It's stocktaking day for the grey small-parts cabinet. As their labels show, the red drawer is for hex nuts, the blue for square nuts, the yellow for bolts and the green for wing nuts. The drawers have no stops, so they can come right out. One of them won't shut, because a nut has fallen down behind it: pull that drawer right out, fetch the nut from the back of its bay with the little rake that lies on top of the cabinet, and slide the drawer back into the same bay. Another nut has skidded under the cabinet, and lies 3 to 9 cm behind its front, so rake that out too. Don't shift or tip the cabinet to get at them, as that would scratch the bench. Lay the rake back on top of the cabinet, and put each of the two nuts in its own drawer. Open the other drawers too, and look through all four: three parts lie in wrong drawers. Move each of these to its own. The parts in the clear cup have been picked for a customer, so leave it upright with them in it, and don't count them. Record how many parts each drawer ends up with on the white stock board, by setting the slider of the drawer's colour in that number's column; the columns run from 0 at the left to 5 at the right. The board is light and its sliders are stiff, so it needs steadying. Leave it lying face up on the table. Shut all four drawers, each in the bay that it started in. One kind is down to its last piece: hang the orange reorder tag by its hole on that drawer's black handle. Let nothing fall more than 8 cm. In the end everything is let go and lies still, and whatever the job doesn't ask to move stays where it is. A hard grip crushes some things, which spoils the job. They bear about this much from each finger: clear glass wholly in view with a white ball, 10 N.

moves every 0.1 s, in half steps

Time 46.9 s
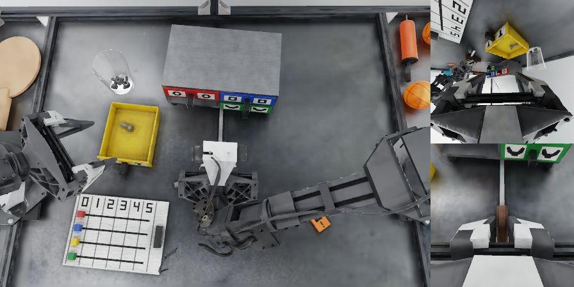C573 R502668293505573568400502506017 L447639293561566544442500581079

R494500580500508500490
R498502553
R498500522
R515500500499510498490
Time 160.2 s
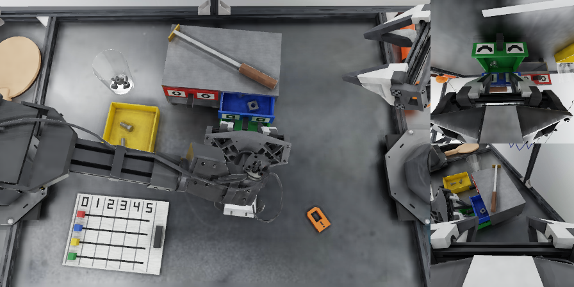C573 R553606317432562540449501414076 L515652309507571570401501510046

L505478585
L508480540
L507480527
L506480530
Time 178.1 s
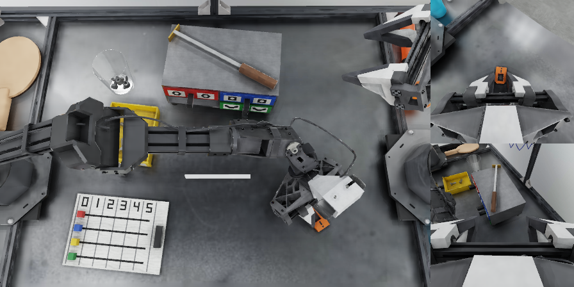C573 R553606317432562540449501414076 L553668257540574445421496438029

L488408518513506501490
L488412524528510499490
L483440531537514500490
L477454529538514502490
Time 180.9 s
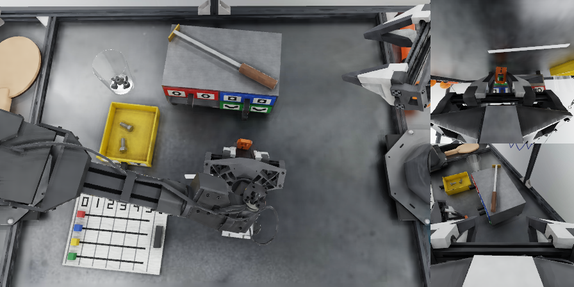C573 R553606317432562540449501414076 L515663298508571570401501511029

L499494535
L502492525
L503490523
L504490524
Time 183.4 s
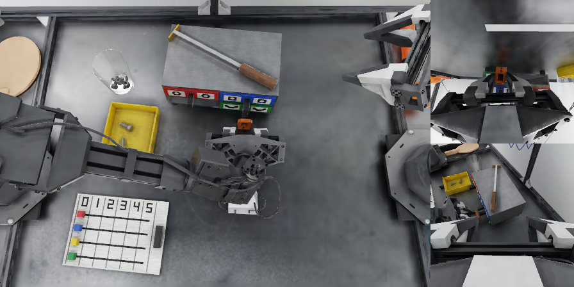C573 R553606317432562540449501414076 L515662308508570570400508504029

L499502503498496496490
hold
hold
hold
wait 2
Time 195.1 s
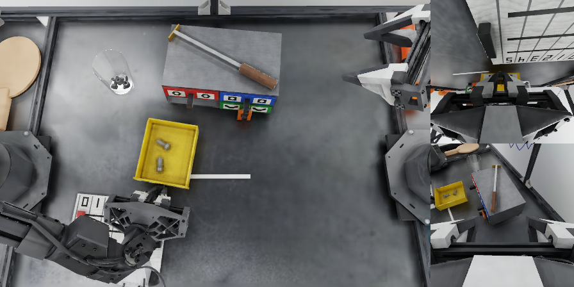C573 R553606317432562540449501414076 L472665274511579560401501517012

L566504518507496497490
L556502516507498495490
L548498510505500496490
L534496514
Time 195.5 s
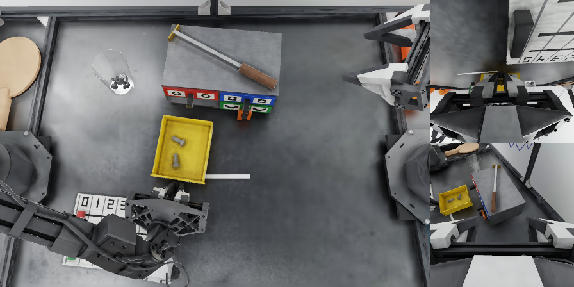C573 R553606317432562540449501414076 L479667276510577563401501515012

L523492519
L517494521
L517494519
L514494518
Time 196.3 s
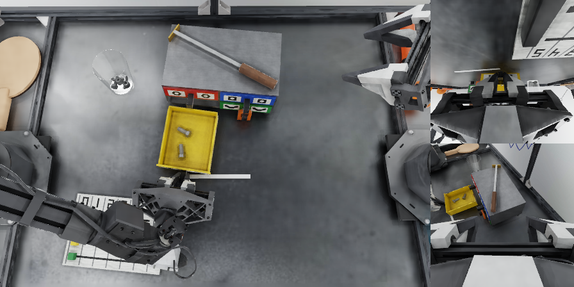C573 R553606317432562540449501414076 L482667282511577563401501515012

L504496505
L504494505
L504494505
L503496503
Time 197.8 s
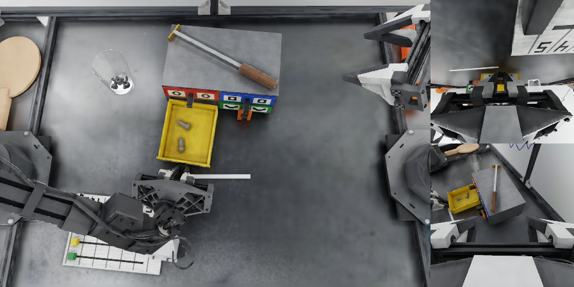C573 R553606317432562540449501414076 L482667286511576564401502516012

L497496514500504500490
L499496507
L499496503
hold
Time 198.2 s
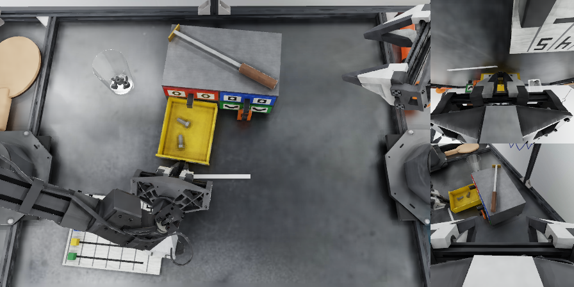C573 R553606317432562540449501414076 L481667287512576564401502517012

hold
hold
hold
hold
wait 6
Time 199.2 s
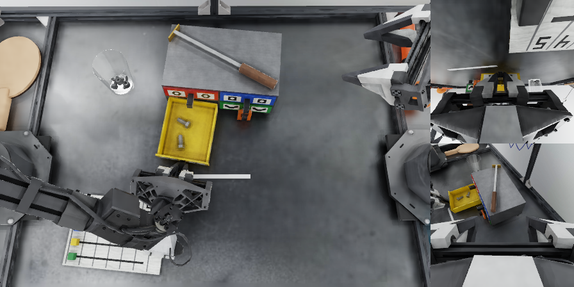C573 R553606317432562540449501414076 L481667287513576564402502518012

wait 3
L498504505
L496510506
L493514509
L490518513
L493510514498494501490
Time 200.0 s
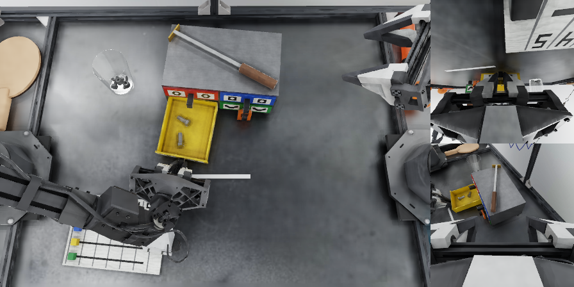C573 R553606317432562540449501414076 L481668289513575564402501519012

L498504505494492500490
L503500501491492499490
L505496502489490500490
L510492509487488499490
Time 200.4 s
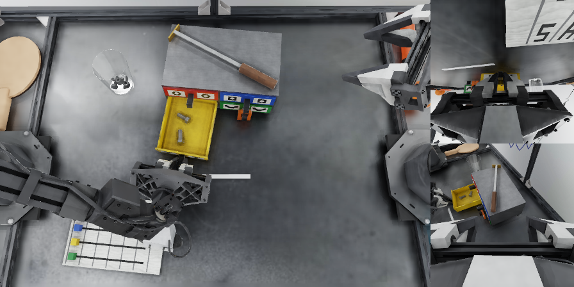C573 R553606317432562540449501414076 L481667290512577563402500518012

L512492512487486499490
L513492516487486499490
L512490519487486499490
L509494511489490500490
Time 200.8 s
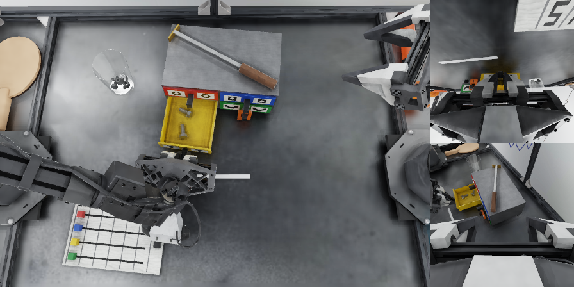C573 R553606317432562540449501414076 L483665293508581558401500513012

L506500504493492499490
L505502496495494498490
L502502495497494497490
L502502495497494499490
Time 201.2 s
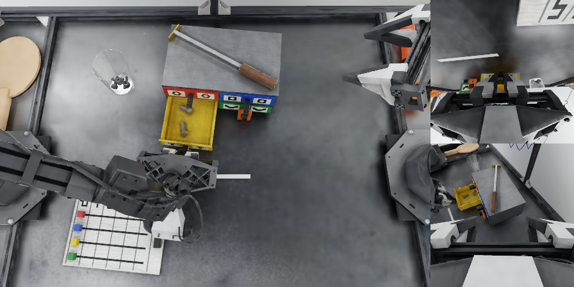C573 R553606317432562540449501414076 L483664294507582557401500512012

L502502495497494499490
L502502495
L500504496
L498506496
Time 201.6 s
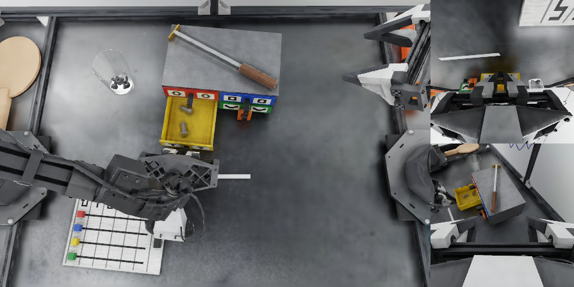C573 R553606317432562540449501414076 L483664294507582557401501511012

L498504496
L498504496
L499504498
L499506498
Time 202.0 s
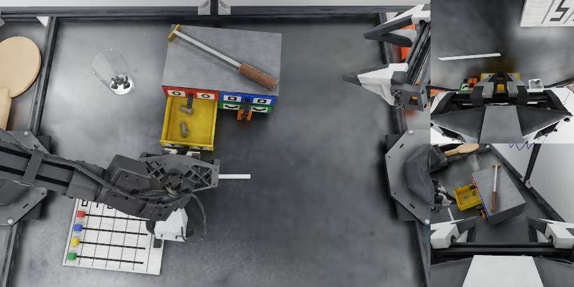C573 R553606317432562540449501414076 L484664294507582557401501510012

L499504498
hold
L497502497
L498494516494500500490
L501484534490500502490
L503484559489500500490
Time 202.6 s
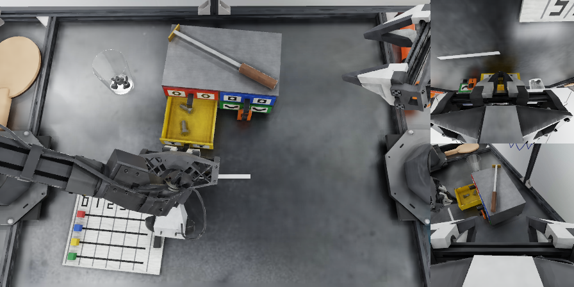C573 R553606317432562540449501414076 L484664296506584554401500511012

L507488579493498499490
L508488588497498499518
L508488588500500500518
L511488589501500497519
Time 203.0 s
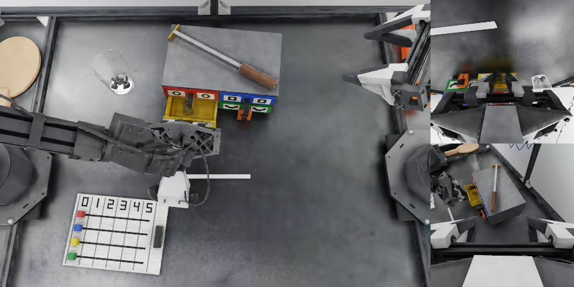C573 R553606317432562540449501414076 L484663308504585552400499509027

L518486579500502496508
L516488560
L516490550
L515492541
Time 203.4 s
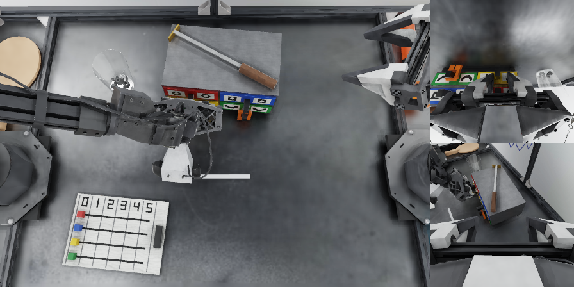C573 R553606317432562540449501414076 L485662319504585552400501507034

L512494530
L510492524
L507492523
L504492526
L506492524
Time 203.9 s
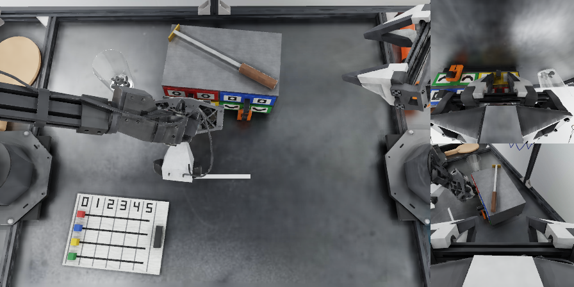C573 R553606317432562540449501414076 L486663320505586551400501509034

L505490513
L502492506
L502492499
L502490495
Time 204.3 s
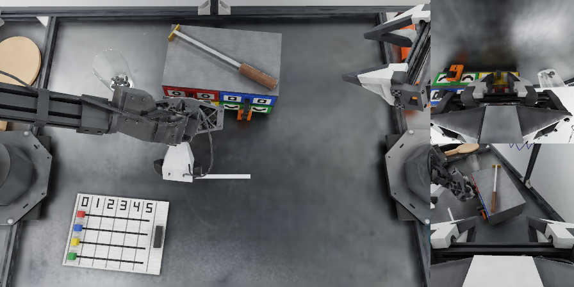C573 R553606317432562540449501414076 L486663320505586551400501509034

L502492488
L499494483
L502494478
L500494478
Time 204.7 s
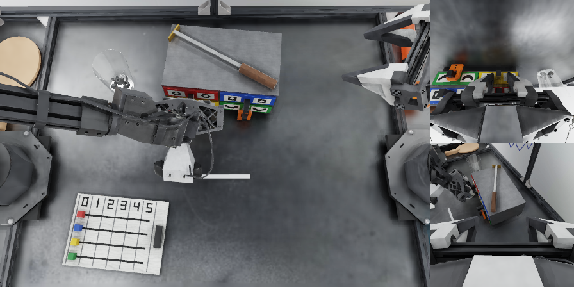C573 R553606317432562540449501414076 L486662319505585552400501508034

L500494480
L500494485
L499494487
L499494487
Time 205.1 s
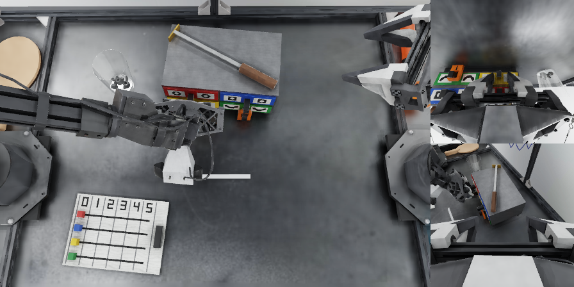C573 R553606317432562540449501414076 L486662318505585552400501508034

L499496487
L500494489
L501496493
L503496497
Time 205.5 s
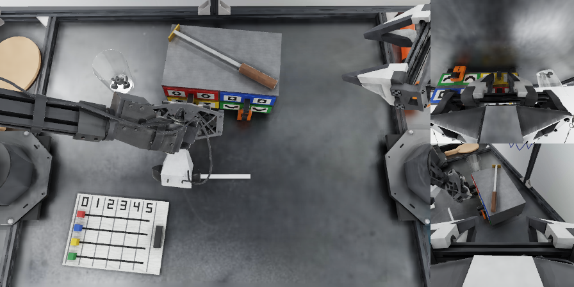C573 R553606317432562540449501414076 L486662317506585552400501509034

hold
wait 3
R483514479501498502500 L493484477498500501500
R465526458501494502500 L487470453496502502500
R453536439503488501500 L482462436494502500500
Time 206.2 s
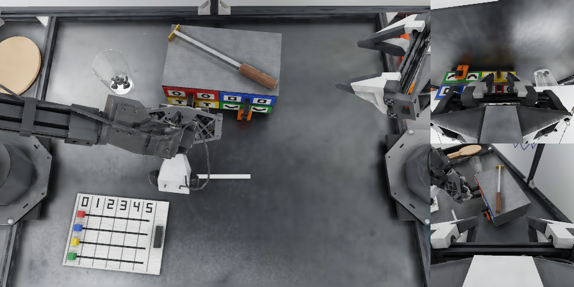C573 R551607315431561540449498414076 L485659314506585552400501509034

R452540438504488498500 L463476437492500501494
R452542442506490498500 L446490444493500503494
R452542442506488500500 L438500450493498503500
R454540441506488500500 L434504450493498503494
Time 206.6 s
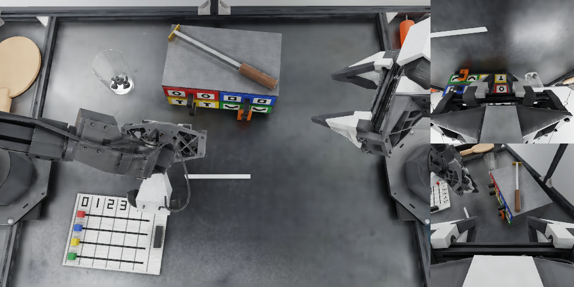C573 R542614303428560536453497412076 L478655303506588548401502510029

R455540443506488500500 L432506452493500503495
R454540441508490499500 L432508450493500503500
R455542443508490499500 L431508453493498503495
R456540440508488499500 L431508453493498505495
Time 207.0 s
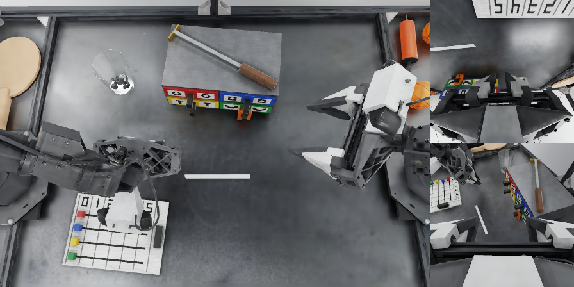C573 R532621291426559532459497409076 L465655293506590544400502510022

R456538442506490500500 L430508451493500505500
R455536443507490501500 L430510451495500504494
R453530444506490504500 L430510451493500505494
R450526443506490504500 L431512453493498505500
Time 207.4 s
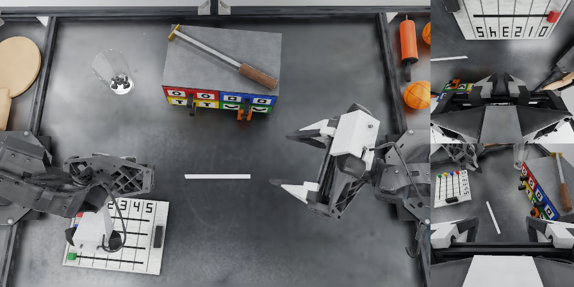C573 R525630281424559529463498407076 L454655285506591540401502510015

R446524444506490504500 L431512453493498505495
R443522446504490505500 L429512454494500507495
R443524446504490505500 L429512454494500507500
R440524449504490505500 L429512454496500506500
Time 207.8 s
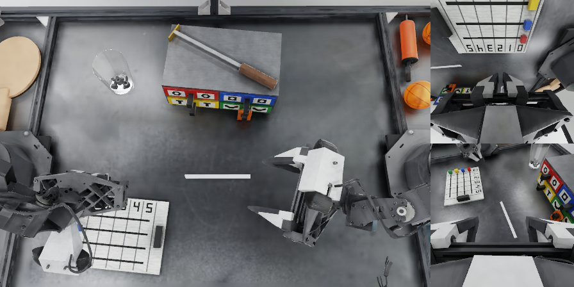C573 R516635272423558526467498406076 L444655277506593537400502510010

R436522451505490507500 L429510454496498506500
R436520455505490507500 L429510454496500506500
R432518457503490507500 L427512455494498507490
R429516460503488507500 L427512455495498509490
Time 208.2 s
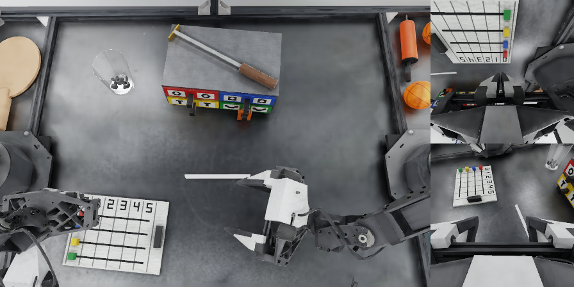C573 R504643262420557521473499404076 L431655267506595532400503509001

R430516462503488507500 L430512456497500508500
R427514470504490509500 L452510472499500507500
R424512473504490509500 L476510490
R422508478504490509500 L492510501504498505500
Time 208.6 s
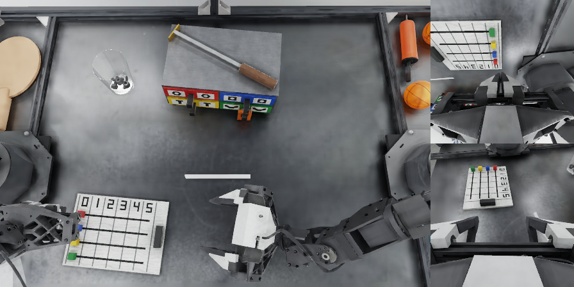C573 R494649256418555516480500402076 L424655262505595530401502510000

R420508484501492508500 L495510504504498505500
R419508488501494508500 L495510504504498505500
R424504488501494508500 L495510504504498505500
R446494494501496508500 L495508504
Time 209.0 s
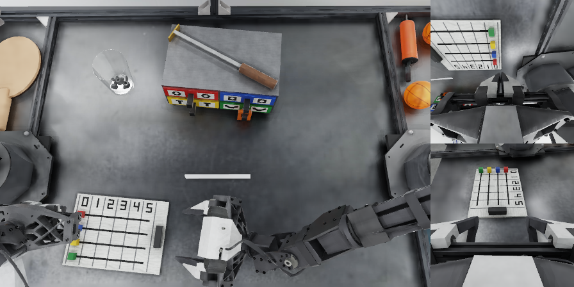C573 R481655251417555512486500401076 L424656263504595530400501510000

R454488498501496508500 L497506503
R456488499501498508500
R456486499499498509500
R462482503499500509500
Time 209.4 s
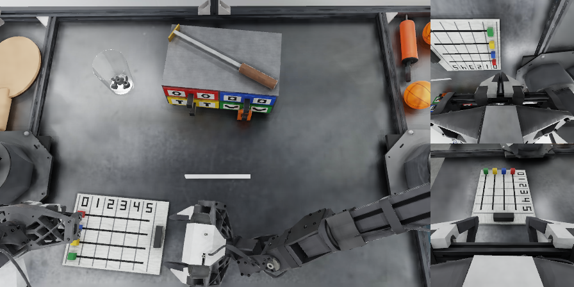C573 R475658248416554509490500401076 L424656263503595531400500509000

R467478505501500508500
R473478507501500508500
R472474505499500509500
R474474506501500508500
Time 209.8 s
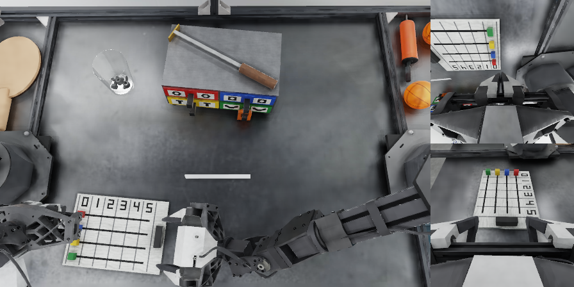C573 R471660247416553508491500400076 L423656263503595532400500509000

R475474508501500508500
R475472508501502508500
R480470510500502506500
R487470510499502507500
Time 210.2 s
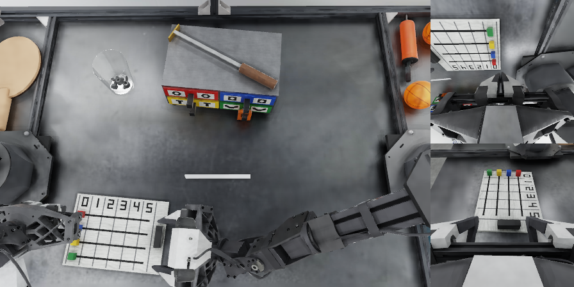C573 R469661247416553507492501400076 L423656263503595532400500509000

R489468509499502507500
R489466511501502508500
R489466511501504508500
R489466511501504508500
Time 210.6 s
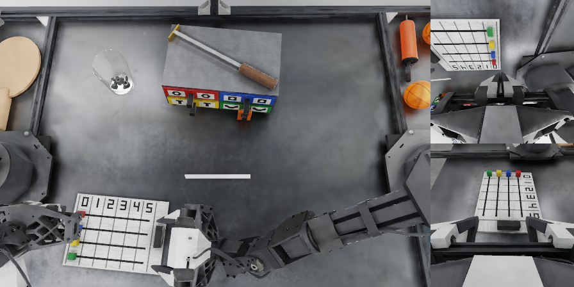C573 R468660247415552507492501400076 L423656263503595532400500509000

R491468510500502506500
R494474507
R496478502
R498486501
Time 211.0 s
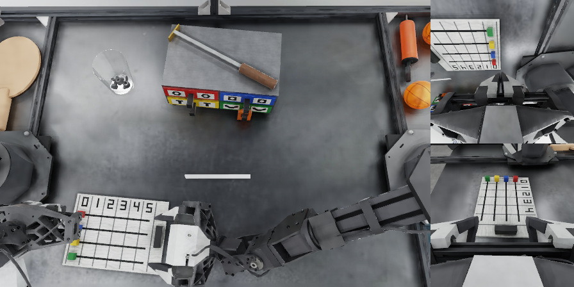C573 R468657248414551508491501400076 L423656263503595532400500509000

R499492498
hold
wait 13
R496516506 L493516499
R492530508 L490528496
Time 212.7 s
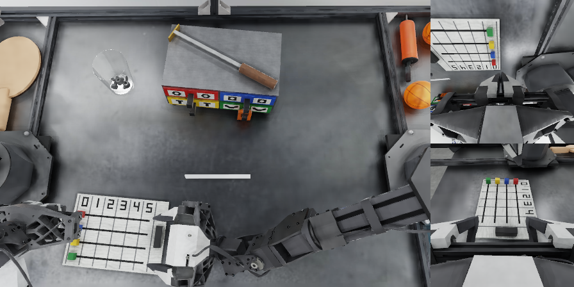C573 R467657248413550507492500400076 L423658263503595531400500508000

R491540515 L487532495
R494548518 L488530492
R496546517 L491524495
R500542511 L495520498
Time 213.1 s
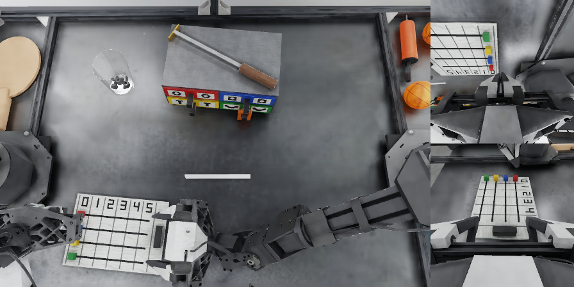C573 R466661249413549507492500400076 L422662262502595531400500508000

R501536508 L496518500
R500536506 L497518499
R500538506 L497518499
R503538507 L498518501
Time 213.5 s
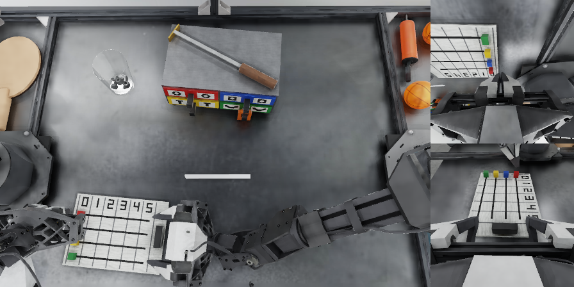C573 R466664249413549507492500400076 L422665262502595531400500508000

R503532507 L497512499
R503524507 L498506501
R503522507 L498504501
R503522507 L497502499
R503522507
